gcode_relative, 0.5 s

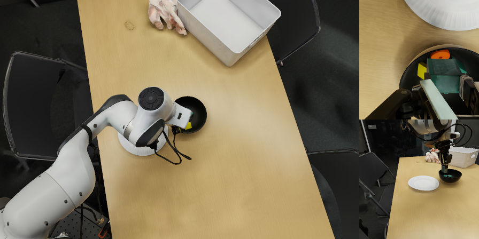R 726 -113 138, 12 -11 -99, 57 82 -3, 36. Camera 569 -243 1078, 18 12 -98, 54 -84 0

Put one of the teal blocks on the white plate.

G91 G1 X-48.8 Y35.1 Z0.0 A1.4 B0.4 C-10.3 S0.4
